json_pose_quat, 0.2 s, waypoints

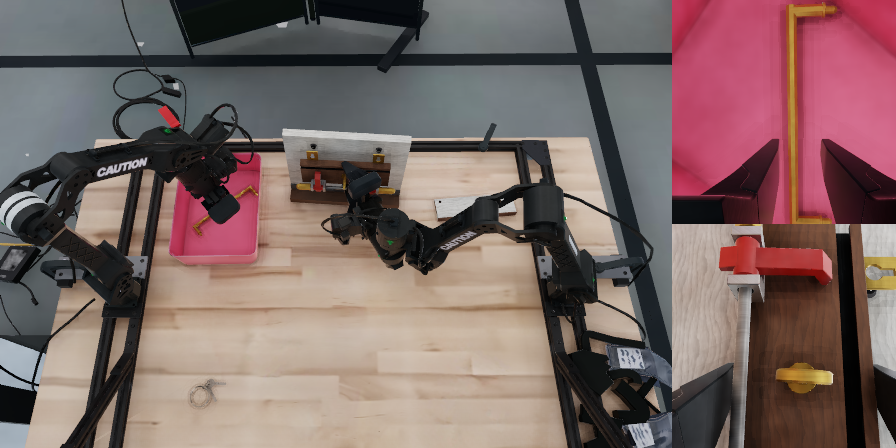R 210 -8 149, 88 47 -1, 1 1 100, 70. L 207 278 58, 10 -14 -99, -77 -63 1, 21. Camera -305 10 1041, 41 0 -91, 0 -100 -1
{"right": {"position": [0.210, -0.008, 0.149], "rotation": [0.364, 0.364, 0.612, 0.600], "gripper": 0.070}, "left": {"position": [0.207, 0.278, 0.058], "rotation": [0.041, 0.901, -0.426, 0.076], "gripper": 0.021}}

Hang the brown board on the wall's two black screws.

{"right": {"position": [0.215, -0.008, 0.151], "rotation": [0.363, 0.365, 0.609, 0.603], "gripper": 0.029}, "left": {"rotation": [0.041, 0.901, -0.426, 0.077], "gripper": 0.020}}
